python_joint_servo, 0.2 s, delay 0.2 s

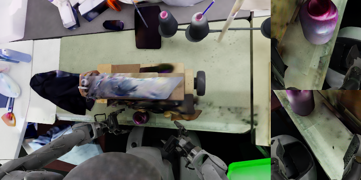R joints -146 -52 87 -128 -90 -23 -8, 155 -102 100, 51 75 -41, 83 -56 0, 109. L joints 103 -23 -51 -122 70 -14 0, 189 112 81, 27 -79 -55, -95 -33 0, 107. Camera 305 -196 947, 5 30 -95, 2 -95 -30
right.servo_j([-2.543, -0.912, 1.511, -2.242, -1.578, -0.393, -0.134])
right.gripper.move(0.109)
left.servo_j([1.797, -0.400, -0.882, -2.130, 1.223, -0.253, 0.007])
left.gripper.move(0.107)

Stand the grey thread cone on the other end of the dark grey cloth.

left.servo_j([1.776, -0.437, -0.868, -2.132, 1.239, -0.265, -0.028])
left.gripper.move(0.108)
